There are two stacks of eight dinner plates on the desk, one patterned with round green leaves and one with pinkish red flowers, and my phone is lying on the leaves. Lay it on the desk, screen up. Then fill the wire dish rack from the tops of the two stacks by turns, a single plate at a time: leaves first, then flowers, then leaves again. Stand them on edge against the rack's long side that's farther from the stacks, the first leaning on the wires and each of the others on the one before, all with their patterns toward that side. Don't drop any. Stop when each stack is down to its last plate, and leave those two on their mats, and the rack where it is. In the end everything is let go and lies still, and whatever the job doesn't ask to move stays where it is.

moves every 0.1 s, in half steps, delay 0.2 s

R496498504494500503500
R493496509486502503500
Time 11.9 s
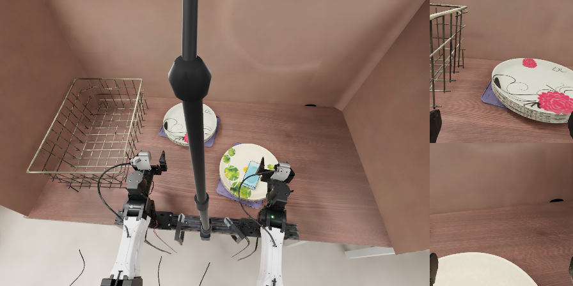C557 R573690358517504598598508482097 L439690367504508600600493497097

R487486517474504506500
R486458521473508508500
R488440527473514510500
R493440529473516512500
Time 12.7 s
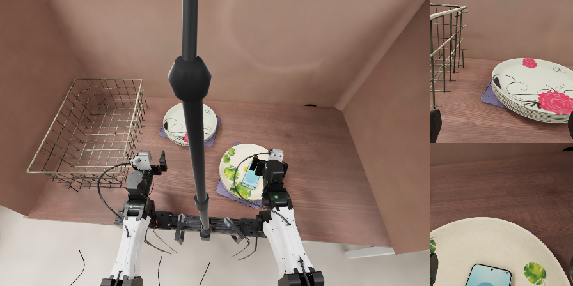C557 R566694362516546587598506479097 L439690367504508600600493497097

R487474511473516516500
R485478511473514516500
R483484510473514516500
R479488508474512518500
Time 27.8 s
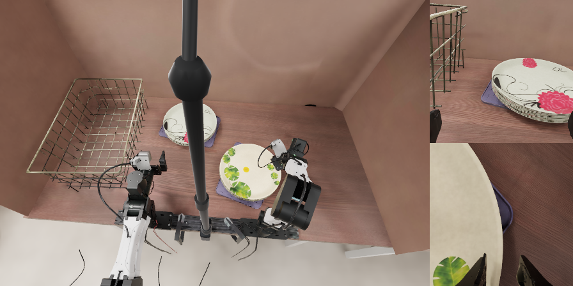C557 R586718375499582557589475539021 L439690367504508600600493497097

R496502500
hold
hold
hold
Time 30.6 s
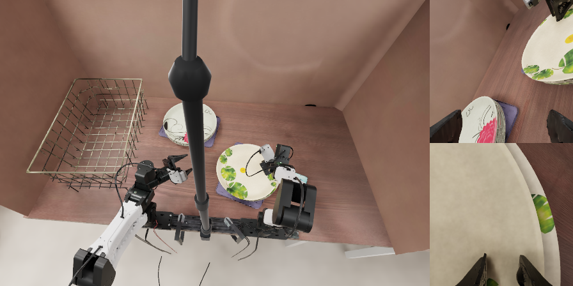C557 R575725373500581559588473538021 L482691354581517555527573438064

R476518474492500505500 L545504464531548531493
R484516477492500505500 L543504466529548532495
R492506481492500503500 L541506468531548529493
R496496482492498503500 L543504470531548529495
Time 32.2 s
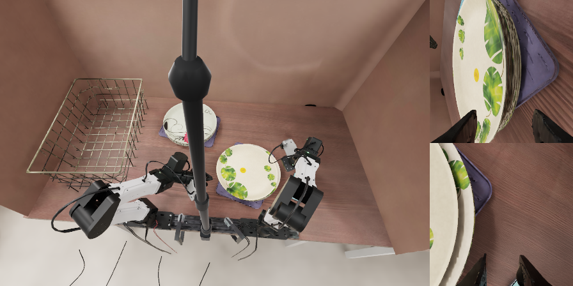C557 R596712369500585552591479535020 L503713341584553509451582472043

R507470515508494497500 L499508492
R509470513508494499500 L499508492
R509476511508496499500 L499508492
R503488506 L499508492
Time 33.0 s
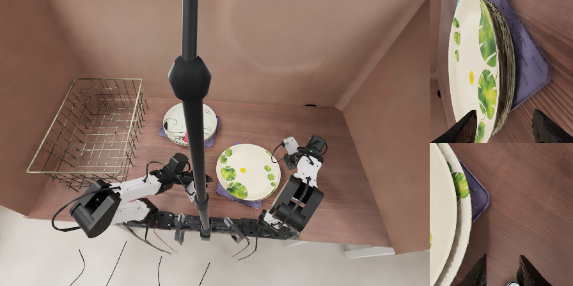C557 R596708371497583556589477539020 L502714340584554507450581472043

hold
R475510508
R445522515
R425538515
R418556499492506503500
R445566491490510503500
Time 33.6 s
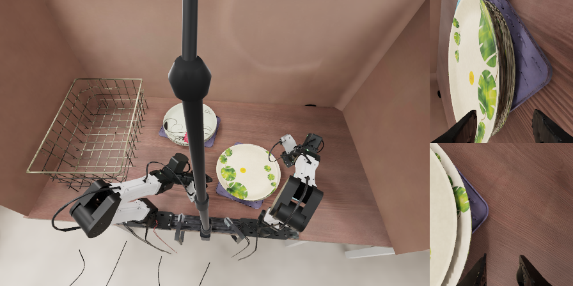C557 R592708375496581559587474541020 L502714340584554507450582472043

R470570485492512501500
R488568479492512501500
R492570475488510501500
R492568477488508501500
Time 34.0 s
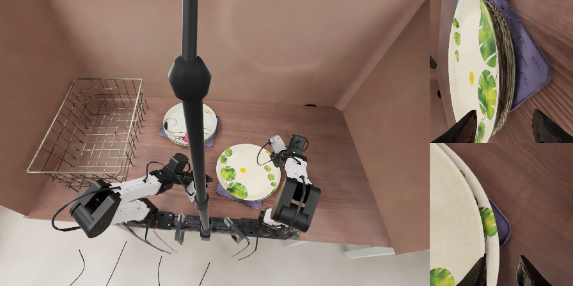C557 R584714378497580560587473541020 L502714340584554507450582472043

R492564477488506501500
R492562477488504501500
R492562475488504501500
R490550477490504501500
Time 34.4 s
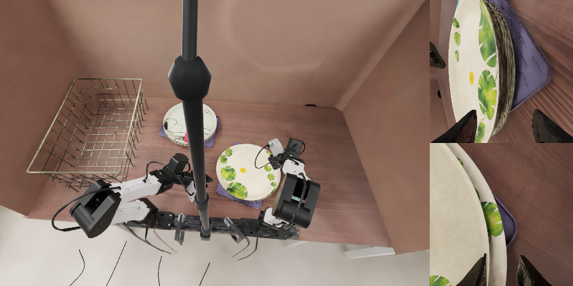C557 R584720378498580560588473539020 L502714340584554507450582472043

R490540475490504501500
R490538473488504503500
R489538471488504503500
R489538471488504503500
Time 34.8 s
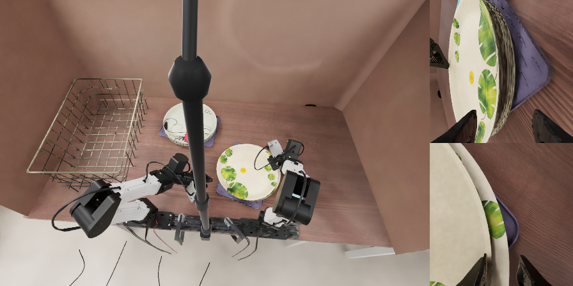C557 R584722378498580561588473539020 L502714340584554507450582472043

R489538471488504503500
R490536473486504501500
R489538471486502501500
R494532474488502501500
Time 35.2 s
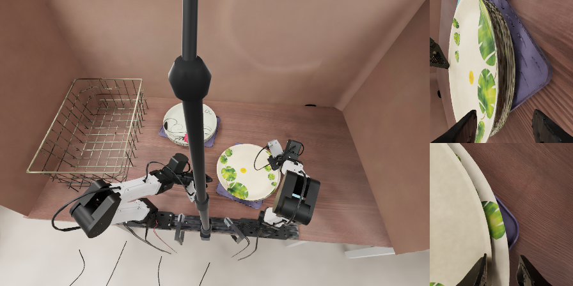C557 R583722378498579561588473538020 L502714340584554507450582472043

R500528478490504501500
R500522482490504499500
R500522482490502499500
R503522484492502499500
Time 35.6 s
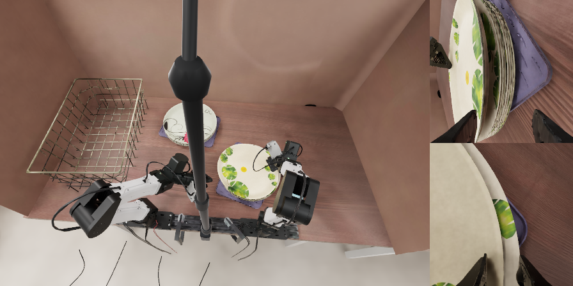C557 R582724377497580560589474539020 L502714340584554507450582471043

R503520484492502499500
R500522482490502499500
R500522482490502499500
R503520484492502499500
R503520484492502499500
R502522482492502499500
R502522482490502499500
R492522479490502499500
R486522475492502499500
R477524472492502499500
R477522472492504499500
R480522474490504499500
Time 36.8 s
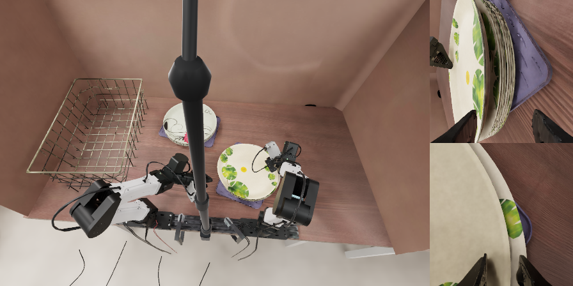C557 R580724377496580560588474539020 L502714340584554507450582471043

R473522470490502501500
R467524469490502503500
R461524467490500505500
R470518475492502503500
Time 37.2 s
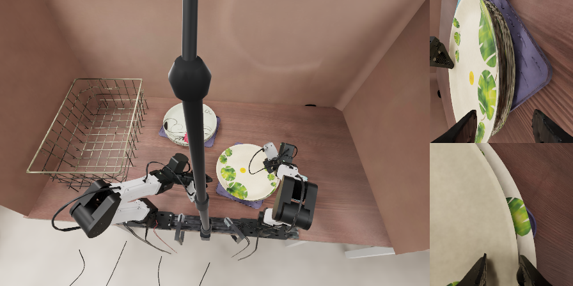C557 R578725375500580560588472538021 L502714340584554507450582471043

R472514476494502503500
R468516475494500503500
R463516473494498505500
R470518479493498507500
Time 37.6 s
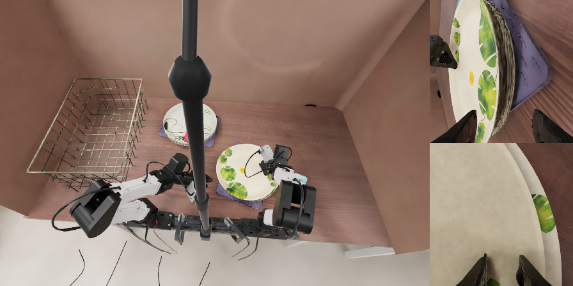C557 R574725373501580559589471537020 L502714340584554507450582471043

R476518480493496507500
R478518484493496507500
R478518484493496507500
R478518482493494509500
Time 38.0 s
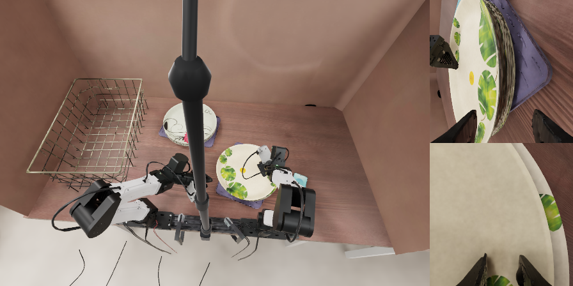C557 R573725372503580560589470535020 L502714340584554507450582471043

R478518484493494509500
R478518484493494509500
R478518484493494509500
R478518484493494509500
R478518484493494509500
R478518484493494509500
R478518484493494509500
R478516484493494509500
R478518484493494509500
R478518484493494509500
R478486484493494509500
R478454484493494509500
R502444500493494515500
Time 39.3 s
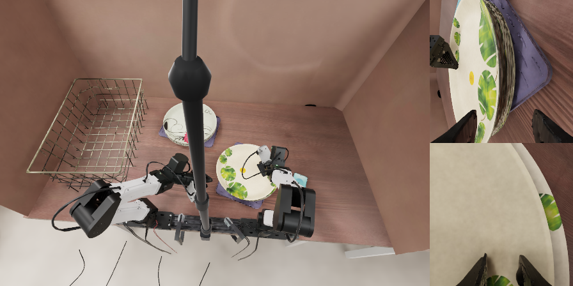C557 R573725371503581559589471535020 L502714340584554507450582471043

R529432536502494520500
R556434563506494528500
R565438578511492529500
R544458566516488523500
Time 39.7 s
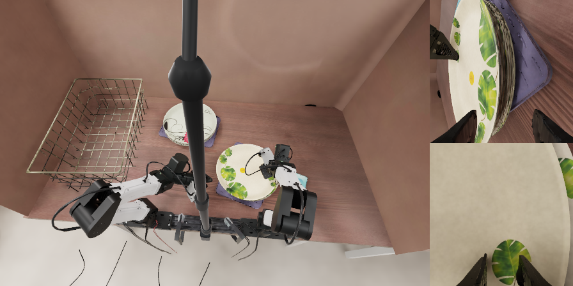C557 R574725365496589545592485537020 L502714340584554507450582471043

R521474554519486514500
R506482542521486506500
R507492535516490501500
R508502525512494499500
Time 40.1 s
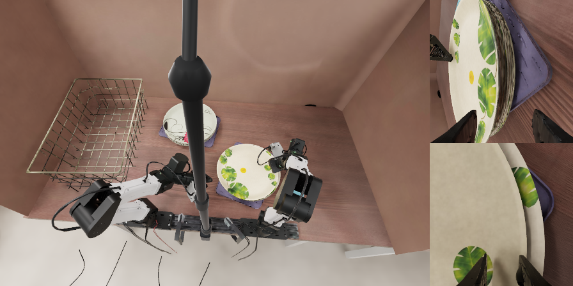C557 R581724371485588545593497537020 L502714340584554507450582471043

R508512517508496499500
R507510509
R504510502
R504508500
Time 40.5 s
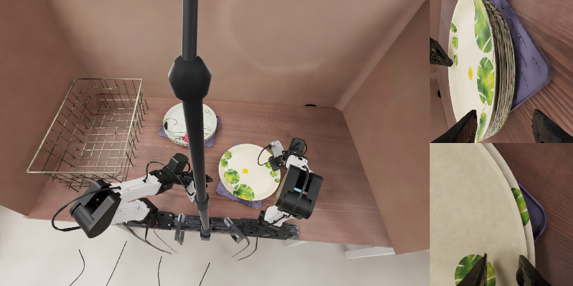C557 R581724375483585550592495539020 L502714340584554507450582471043

R506508499
R495508494
R485508489498498502500
R477510486496500504500
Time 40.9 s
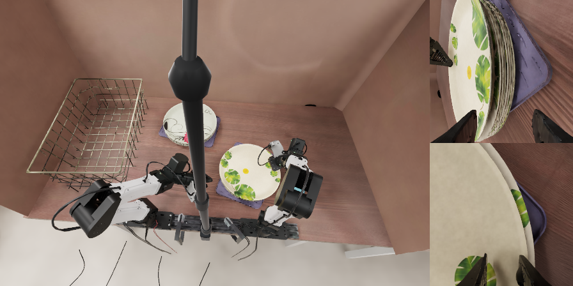C557 R581724375483585550592495539020 L502714340584554507450582471043

R472508482497500506500
R470506485497502506500
R471502487
R473498488498502504500
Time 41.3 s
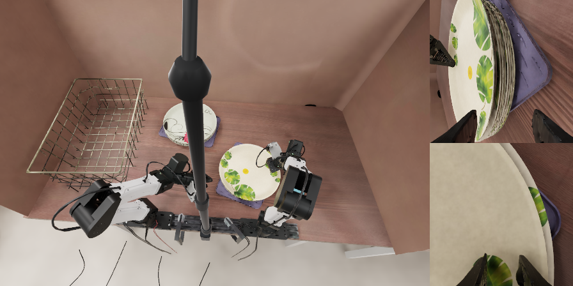C557 R577726373480585549591498540020 L502714340584554507450582471043

R473496488
R469496489498500504500
R465496487
R475496492
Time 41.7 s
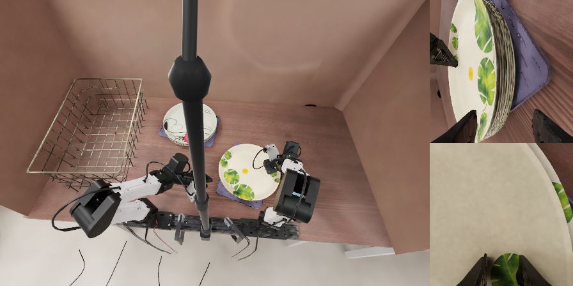C557 R574726371480585548592499539020 L502714340584554507450582471043

R486496495
R496486498
R500476500
R507460505
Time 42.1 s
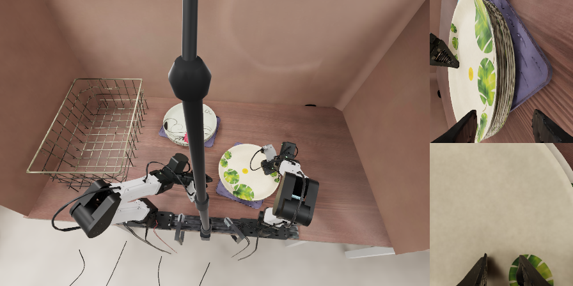C557 R571726370479585548592501539020 L502714340584554507450582471043

R515446515
R539420527510498499500
R562396537518498496500
R591384552526496494500
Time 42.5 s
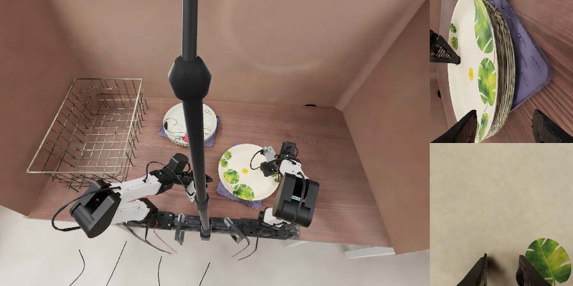C557 R570726365477589540592507538020 L502714340584554507450582471043

R603392551528492494500
R615408546524488494500
R620416543524486494500
R584430543525486492500
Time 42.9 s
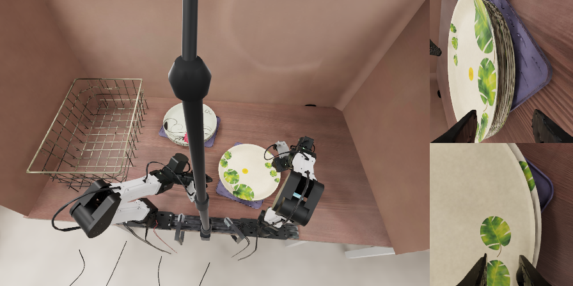C557 R583716366478589540594508533020 L502714340584554507450582471043

R546442538525486492500
R515452531522486494500
R513456531520490494500
R515456531520494494500
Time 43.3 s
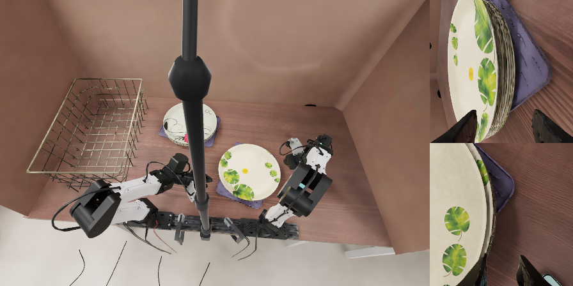C557 R594712368477588541593508536020 L502714340584554507450582471043

R517456531518494494500
R514462525516496495500
R507476515510498497500
R503490506
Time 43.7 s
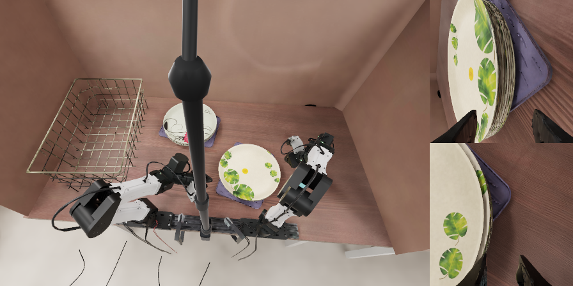C557 R595708370477586545592504539020 L502714340584554507450582471043

R502492504
R504494502
R502496502
R502496500
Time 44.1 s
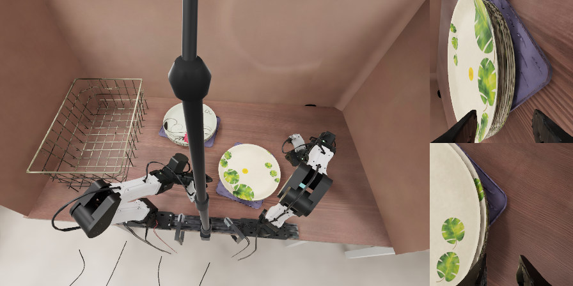C557 R596707371476585547592503540020 L502714340584554507450582471043

R502496500
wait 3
R479510508507500485500
R457522516512500473500
R430546504507502469500
R423568493500506474500
R450584480490512483500
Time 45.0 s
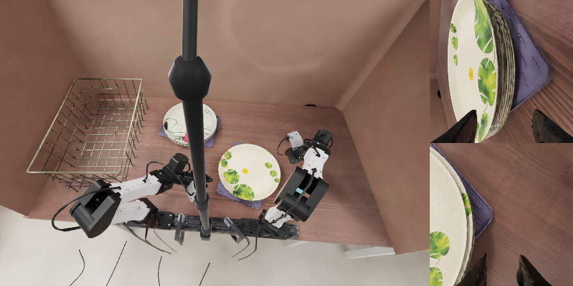C557 R594705377486581557590486542020 L502714340584554507450582471043

R474590474487514489500
R492584473486514495500
R494576472484510499500
R494570474484508501500
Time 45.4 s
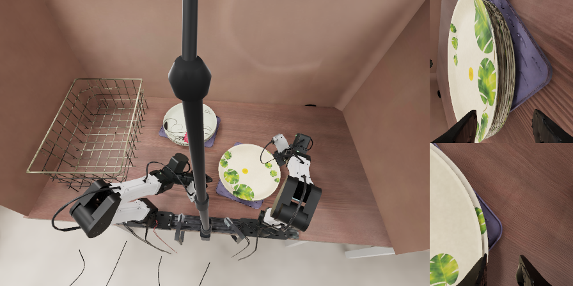C557 R586712379496579561587473540020 L502714340584554507450582471043

R490574475484504503500
R488576473484504505500
R485576471484504505500
R485564471484504505500
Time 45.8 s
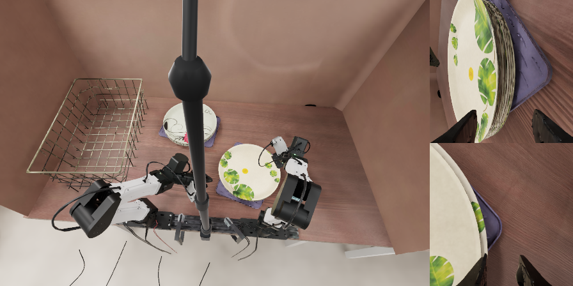C557 R587716379499579562588471538020 L502714340584554507450582471043

R485554471482502506500
R486546475484502503500
R488544475484502503500
R479542472486502503500
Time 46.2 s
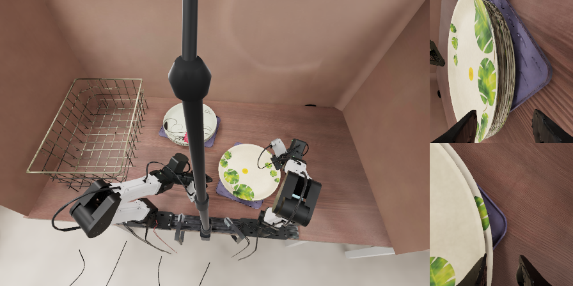C557 R587720378499579561588472538020 L502714340584554507450582471043

R469542469484502505500
R465536469487502507500
R467526471487504511500
R467524469484504520500
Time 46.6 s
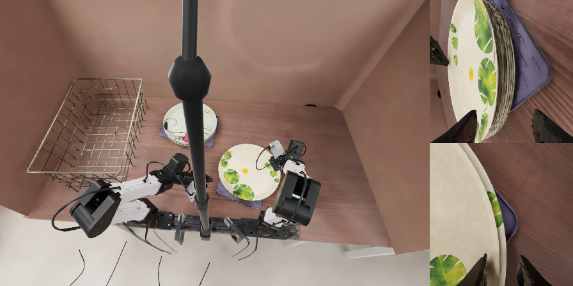C557 R585722377497581559588474539020 L502714340584554507450582471043

R465518471482504528500
R460514476483502534500
R463510485485502535500
R465504495492502527500
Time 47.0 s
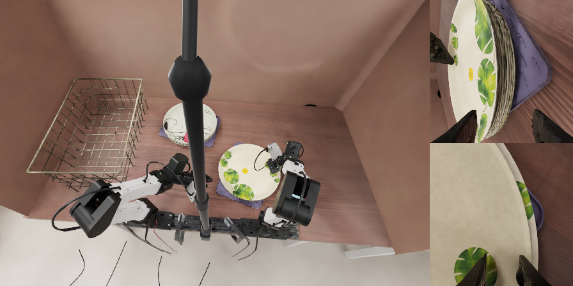C557 R580725372490585552590486540020 L502714340584554507450582471043

R470500497496502520500
R469500493497502512500
R467500489499502508500
R463500487499500506500
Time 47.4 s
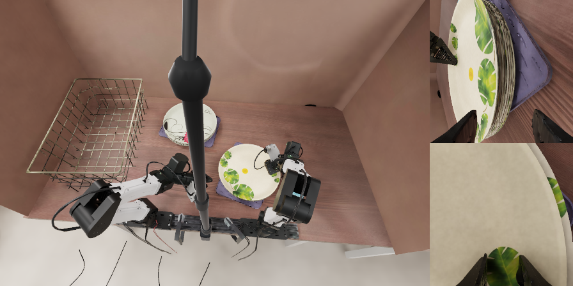C557 R575726370481586548592498540020 L502714340584554507450582471043

R462504479
R472510480
R482512482
R489512485
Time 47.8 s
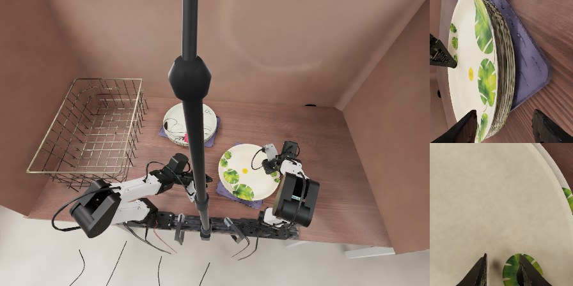C557 R571725370479585549592500540020 L502714340584554507450582471043

R489512487
R491512487
R491510487
R493508489
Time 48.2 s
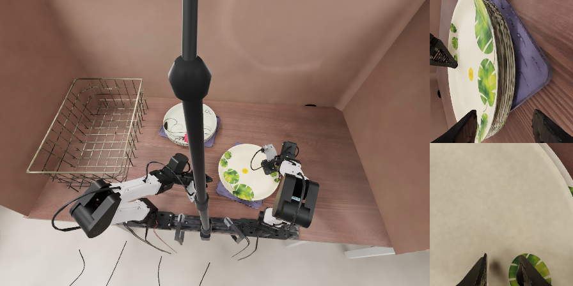C557 R571725370478585548592501540020 L502714340584554507450582471043

R495504494
R500504496
hold
hold
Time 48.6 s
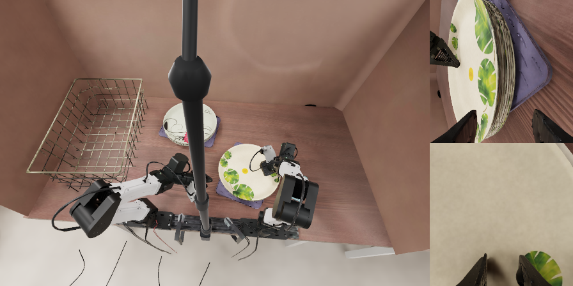C557 R569726368478585548592502540020 L502714340584554507450582471043

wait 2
R502468502
R504436502
R536432525509500487500
R569436556522500476500
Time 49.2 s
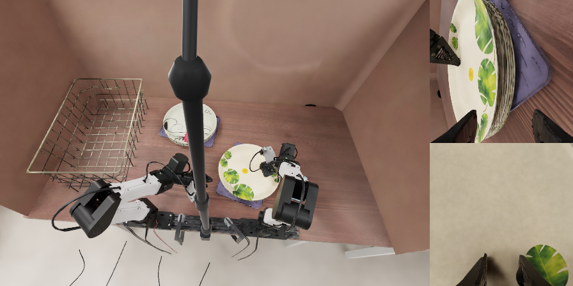C557 R569726366477587544592504539020 L502714340584554507450582471043

R589464554519498470500
R597480550517498466500
R574502540510496473500
R551516528506496481500
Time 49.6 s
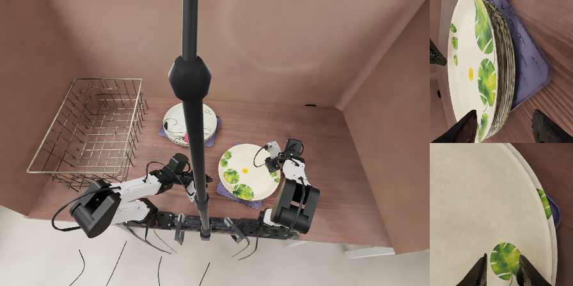C557 R577718371485585551592493538020 L502714340584554507450582471043

R532522517503496490500
R521526508499498494500
R512536499
R507544493
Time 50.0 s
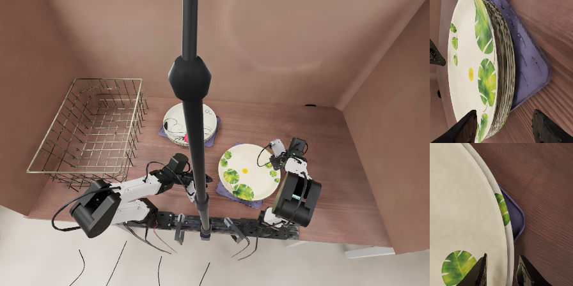C557 R584720376493583556590482539020 L502714340584554507450582471043

R505536491494500501500
R505526491494500501500
R497520490
R491520489
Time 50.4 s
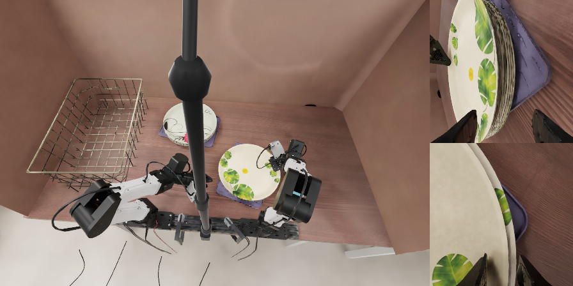C557 R584723376493583556590481539020 L502714340584554507450582471043

R482522484494500503500
R476522478490500505500
R474520478487500515500
R468520477484500526500
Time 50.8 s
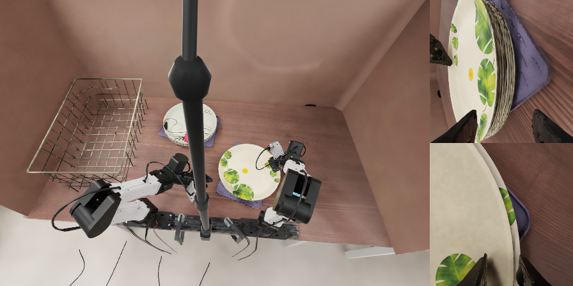C557 R583724375493582557590481539020 L502714340584554507450582471043

R462518477479500538500
R458518480478498546500
R456516484482498544500
R457514486485498539500
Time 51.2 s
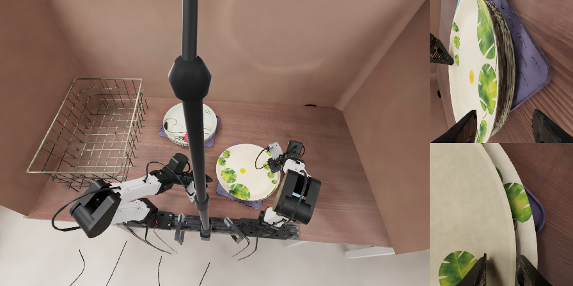C557 R580725373487585552592490539021 L502714340584554507450582471043

R454514482489498529500
R454512484492498521500
R454514482493498517500
R450514476493498515500
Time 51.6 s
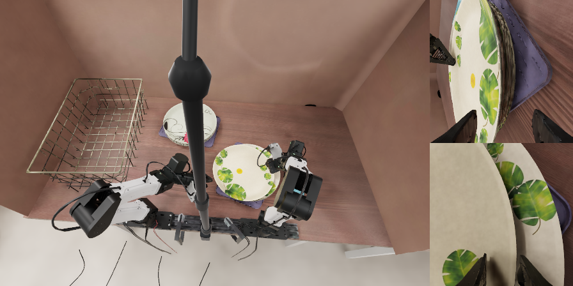C557 R576725371476585547592504538021 L502714340584554507450582471043

R458514480493498513500
R470514483493498511500
R481514486493498509500
R483514487493498509500
